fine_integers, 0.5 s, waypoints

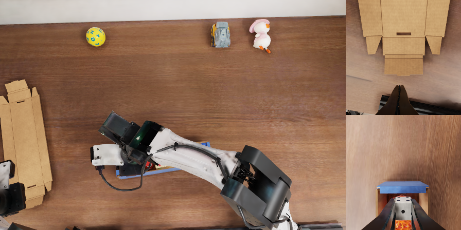R 216 165 75, -5 41 -91, 99 12 1, 17. L 119 431 91, 10 3 -99, 26 -97 -1, 0. Camera 33 30 896, 37 -1 -93, -3 -100 0
21591,16513,7489,-18501,-20993,-4079,1745,11928,43110,9116,-30927,-4066,-1565,0

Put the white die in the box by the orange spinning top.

21567,16471,6138,-18580,-20961,-4063,1190,11934,43138,9102,-30913,-4048,-1571,0
